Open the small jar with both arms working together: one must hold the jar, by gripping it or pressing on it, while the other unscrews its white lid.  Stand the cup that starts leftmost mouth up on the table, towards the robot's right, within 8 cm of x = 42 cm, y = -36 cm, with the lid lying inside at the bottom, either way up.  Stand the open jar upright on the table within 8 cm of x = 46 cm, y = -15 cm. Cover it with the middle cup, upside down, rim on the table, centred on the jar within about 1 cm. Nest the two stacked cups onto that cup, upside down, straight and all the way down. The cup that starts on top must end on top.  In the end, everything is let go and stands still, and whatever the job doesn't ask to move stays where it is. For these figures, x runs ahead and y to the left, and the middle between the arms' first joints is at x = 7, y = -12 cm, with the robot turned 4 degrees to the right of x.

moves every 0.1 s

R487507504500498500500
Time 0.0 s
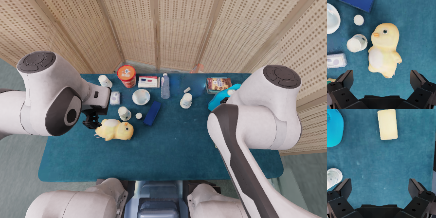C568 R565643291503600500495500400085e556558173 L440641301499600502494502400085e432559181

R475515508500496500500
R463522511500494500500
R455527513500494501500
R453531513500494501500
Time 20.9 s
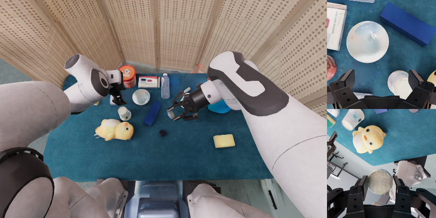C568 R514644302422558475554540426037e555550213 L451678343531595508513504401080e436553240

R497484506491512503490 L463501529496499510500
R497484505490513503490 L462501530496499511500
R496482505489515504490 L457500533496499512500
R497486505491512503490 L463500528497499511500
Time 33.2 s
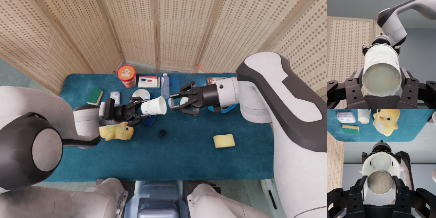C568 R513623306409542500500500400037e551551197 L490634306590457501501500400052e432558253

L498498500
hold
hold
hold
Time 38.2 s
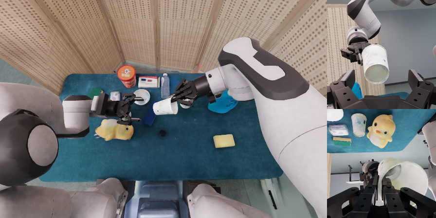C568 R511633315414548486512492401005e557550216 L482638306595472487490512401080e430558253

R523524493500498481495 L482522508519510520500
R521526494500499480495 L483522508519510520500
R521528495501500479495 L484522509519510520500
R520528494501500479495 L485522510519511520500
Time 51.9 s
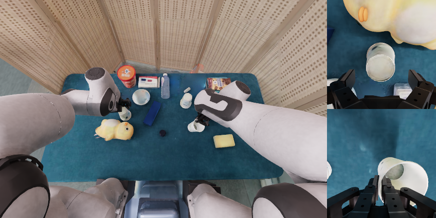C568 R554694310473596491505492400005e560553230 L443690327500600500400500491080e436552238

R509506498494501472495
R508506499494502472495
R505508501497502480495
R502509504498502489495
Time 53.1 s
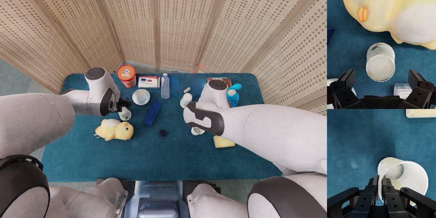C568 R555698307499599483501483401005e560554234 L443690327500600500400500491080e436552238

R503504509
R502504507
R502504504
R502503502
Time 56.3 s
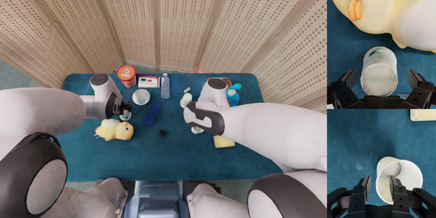C568 R556697309501599485500485401030e560554233 L443701327500600498400500491080e438555247

R499460503 L504511506
R497458503500502501500 L504506506
R495459503500503502500 L504504506
R489466507500506502500 L503504506503500500460
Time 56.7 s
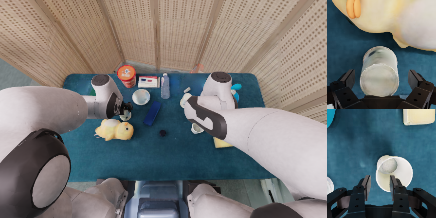C568 R557686310502599486497486401030e557552225 L443702327500600498400500491078e439556248

R484474510501508502500 L503505505503500500460
R479484516501511502540 L503505503502500500460
R476493519501513501540 L502505501501501500460
R477498523500514501540 L501503500500500500460
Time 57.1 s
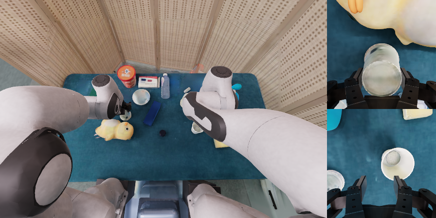C568 R554681314502599490488490401046e555551223 L443702328500600500400500491053e439556249

R478501527500515502538 L501503499500500500460
R482504528500513502529 L503488498500499500460
R486506529500512502521 L506474498500498500460
R488507528500511502512 L509459497
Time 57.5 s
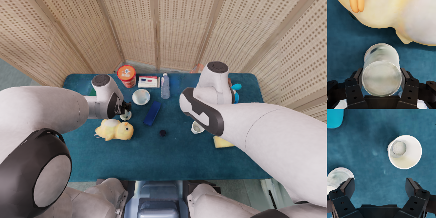C568 R550680319500600491476492403078e556552226 L444701329501600501400501491052e439556247

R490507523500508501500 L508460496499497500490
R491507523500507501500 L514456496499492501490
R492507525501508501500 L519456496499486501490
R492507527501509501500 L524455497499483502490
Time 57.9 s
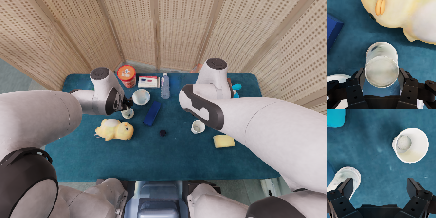C568 R549680324499600492469492405080e557553229 L449690330502600501401502484045e437553240

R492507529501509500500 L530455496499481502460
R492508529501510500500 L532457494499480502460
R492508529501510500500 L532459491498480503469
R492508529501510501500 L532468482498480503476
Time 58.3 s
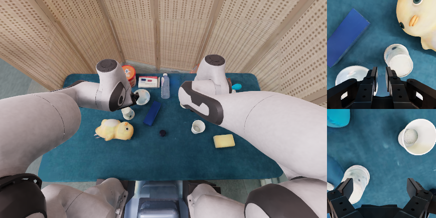C568 R548680329500600494461494408080e558553232 L460680330503600501406503467009e437552234

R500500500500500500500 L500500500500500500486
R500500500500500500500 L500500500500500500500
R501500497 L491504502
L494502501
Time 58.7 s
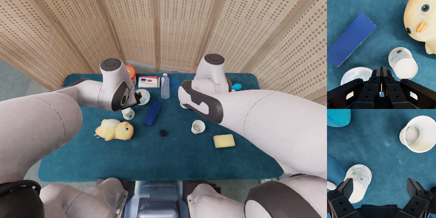C568 R548680330500600495460495409080e558554233 L463679329503600501406503465001e437551233

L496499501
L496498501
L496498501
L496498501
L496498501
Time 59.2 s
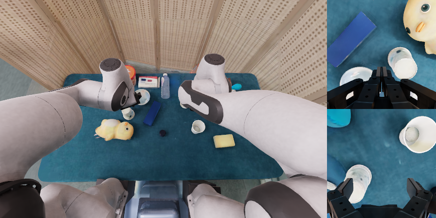C568 R548680330500600494460495409080e558554233 L462679329503600501407503465001e437551233

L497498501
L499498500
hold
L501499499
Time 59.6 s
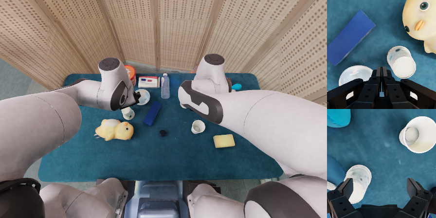C568 R548680330500600494460495409080e558554233 L462679330503600501407503464001e437551233

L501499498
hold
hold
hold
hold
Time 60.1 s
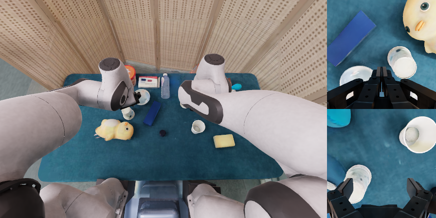C568 R548680330500600494460495408080e558554233 L462679330503600501407503465001e437551233

R497502511501504500500 L493502498500500501540
R494503521502508500500 L487504498500500501540
R491505531502512500500 L481507498500501501540
R488507539502514500500 L477509497500501502540
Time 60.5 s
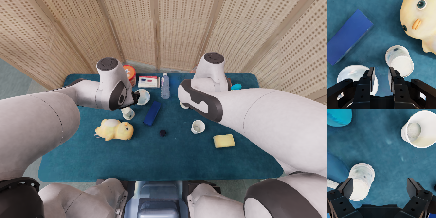C568 R547679333499600496455496411080e558554235 L460679330503600501407503464027e437551233

R488510543502515499500 L475512497500501502540
R488512545503516499500 L475513498500501502540
R490519540503516499500 L476516499500501502539
R492526534503516500500 L477519499500502503530
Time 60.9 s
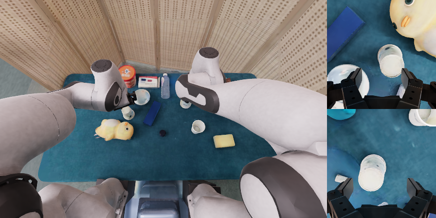C568 R544681342499600499443499418080e560557242 L454681329503600500407503464064e436552234

R495523525502512500500 L481523500500502503520
R497517517501508500500 L484526501500502503511
R499509513500505499500 L488529501
R499504511500504499500 L491530502
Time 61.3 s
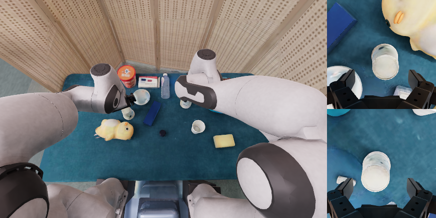C568 R543686345499600500438499422080e561560247 L451687328502600500406501465080e437552237

R499502510501503499500 L493531503
R499502509 L495531505
R499503507 L495535505
R500503505 L496539504
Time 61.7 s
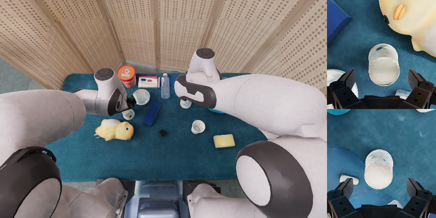C568 R543686347499600500436500423080e561560248 L450694329500600500406500466080e439554243

R500503503 L497535503
L498529501
L499519501
L500512502
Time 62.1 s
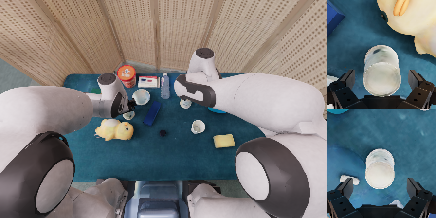C568 R543687348499600500436500423080e561561249 L449701329499600499406499466080e440556248

R500498499 L501507503
R500498499 L501505503
R501499499 L501505503501500499460
R501499498 L501505503501500499460
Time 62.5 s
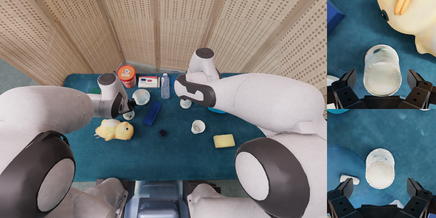C568 R543687348499600500436500423080e561561249 L449701329500600500406500466072e441556248

R500499498 L501506502500500500460
R501499498 L500505501500500500460
R501499498 L500504501500500500460
R501499498 L500503501500500500460
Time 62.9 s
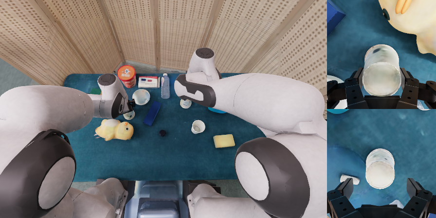C568 R543687348499600500436500423080e561561249 L449702329500600500406500466052e440556249

R501499498 L502488499500497500460
R501499498 L503474497500494500460
R500499498 L505459495500492500490
R501499498 L505460494499492500490
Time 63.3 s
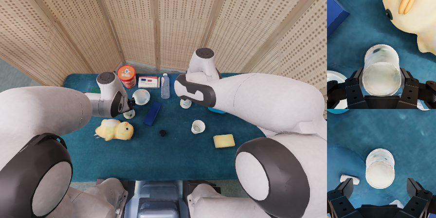C568 R543687348499600500436500423080e561561249 L450698330501600501407501463052e440555246

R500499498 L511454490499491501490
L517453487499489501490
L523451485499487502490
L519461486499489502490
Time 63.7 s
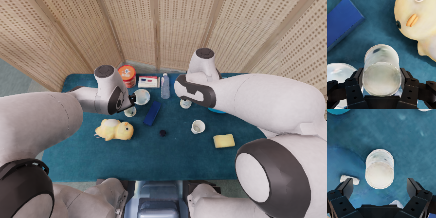C568 R543686347500600500436500423080e561560249 L455686329502600501411502455052e437552237

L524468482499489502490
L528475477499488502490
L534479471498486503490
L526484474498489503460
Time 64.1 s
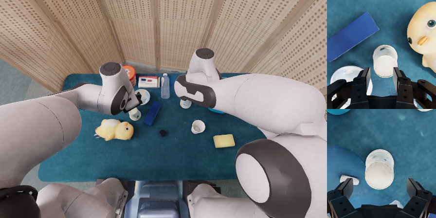C568 R543686347500600500436500423080e561560249 L464680325503600501416503446032e437551231

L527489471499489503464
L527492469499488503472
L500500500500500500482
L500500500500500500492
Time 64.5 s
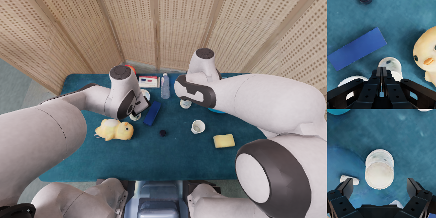C568 R543686347500600500436500423080e561560249 L471679321502600501419502441001e437551228

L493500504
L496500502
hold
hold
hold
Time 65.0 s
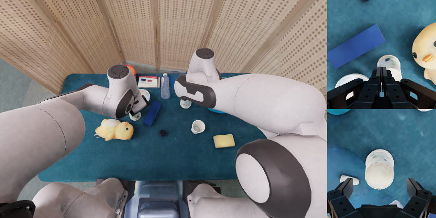C568 R543686347500600500436500423080e561560249 L469679322503600501419502441001e437551229

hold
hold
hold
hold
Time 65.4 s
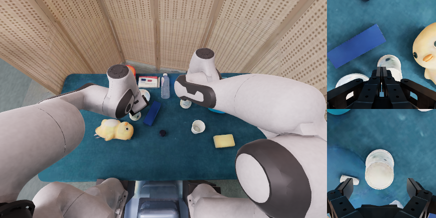C568 R543686347500600500436500423080e561560249 L470679322503600501419503441001e437551229

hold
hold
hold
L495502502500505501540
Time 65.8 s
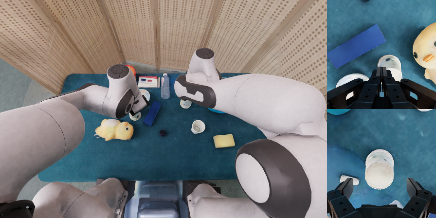C568 R543686347500600500436500423080e561560249 L470679322503600501419503441002e437551229

L490504505500511501540
L486506507500516501540
L483508509500519501540
L483509510500520502540
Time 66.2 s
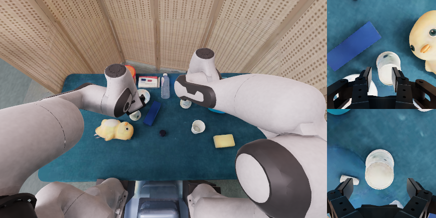C568 R543686347500600500436500423080e561560249 L466680323502600500412502453036e437551230

L483510510501520502540
L484511510501520502539
L485512510501520502529
L486514509500520502520
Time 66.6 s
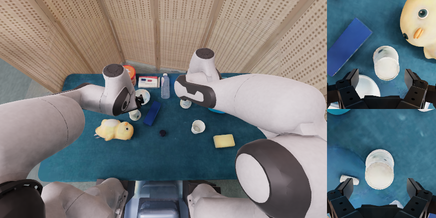C568 R543686347500600500436500423080e561560249 L462683326501600500404501471074e438552234

L487515508500521501511
L489523507500518501500
L491529506501515501500
L494534506501510501500
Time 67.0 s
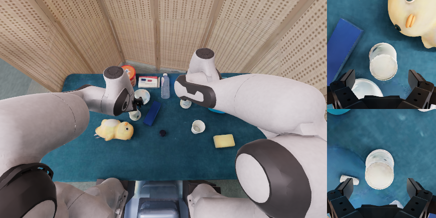C568 R543686347500600500436500423080e561560249 L460688327500600500401500486080e439553238

L496536505500506500500
L497534503
L498529503
L499521503
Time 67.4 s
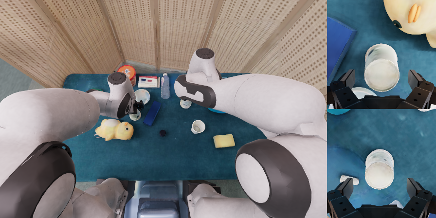C568 R543686347500600500436500423080e561560249 L459699328499600500400499491080e442556246

L500516503
L501513503
L501510502
L501509501
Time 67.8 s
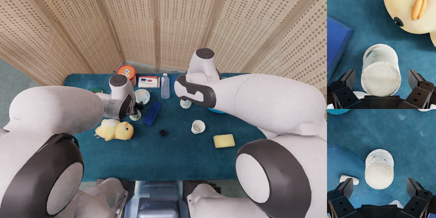C568 R543686347500600500436500423080e561560249 L459703328499600500400499491080e444557250

L501508500
L502506500
L502504500
L502502500
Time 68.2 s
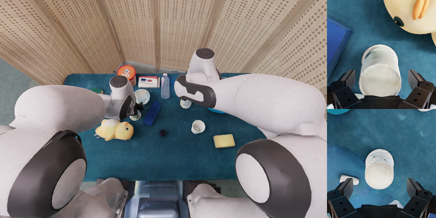C568 R543686347500600500436500423080e561560249 L459704328499600500400499491080e444558251

L502501500
L502500501501500498460
L502501500501500499460
L500501500500500499460
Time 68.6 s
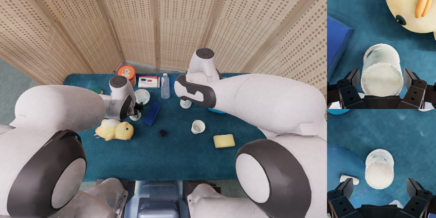C568 R543686347499600500436500423080e561560249 L459704329500600500400500491062e444558251

L500501499500500500460
L500500499500500500460
L500501498500500500460
L500501498500500500460
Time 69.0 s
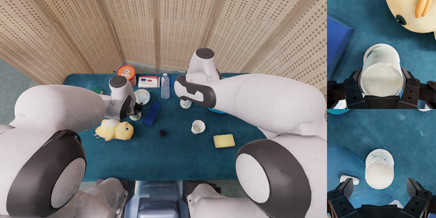C568 R543686347499600500436500423080e561560249 L459704329500600500400500491054e444558251

L500501498500500500460
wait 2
L500499498
L500497498
L499495497
L499493497
L499493497
L499493497
L499493497
L499493497
L499493497
L499495496
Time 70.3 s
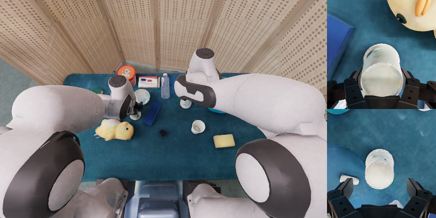C568 R543686347499600500436500423080e561560249 L459703329501600501400501491054e444557250

L499497495
L498499495
L498500497
hold
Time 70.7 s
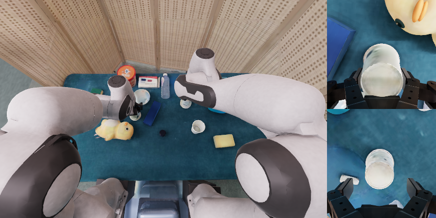C568 R543686347499600500436500423080e561560249 L459702328501600500400501491054e443557249

hold
hold
hold
hold
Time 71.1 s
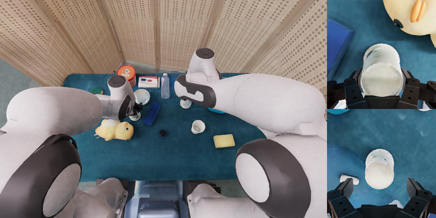C568 R543686347499600500436500423080e561560249 L459702328500600500400500492054e443557249

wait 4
L501493499
L501485498
L493462496
L486442494
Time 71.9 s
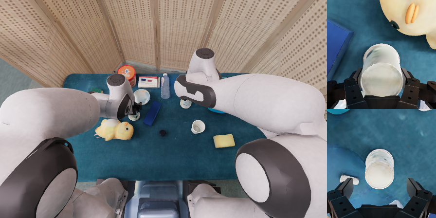C568 R543686347499600500436500423080e561560249 L458698327499600499400499492054e442555245

L495431493501491500490
L507427492501483499490
L525439486501477499490
L539452481501474499490
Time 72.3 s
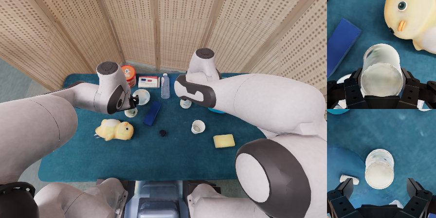C568 R543686347499600500436500423080e561560249 L458679325500600500403500476054e436551231

L546471475501475500490
L548486472500476500490
L539496474500480500490
L537502472500480500490
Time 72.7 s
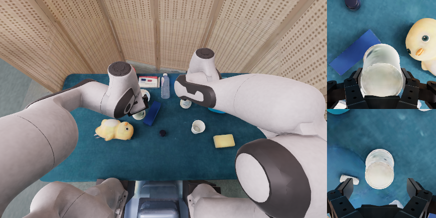C568 R543686347499600500436500423080e561560249 L471673319499600500411499454054e435550223

L537505472500479500490
L534504474500481499490
L536511475501480499490
L535516477501480498490
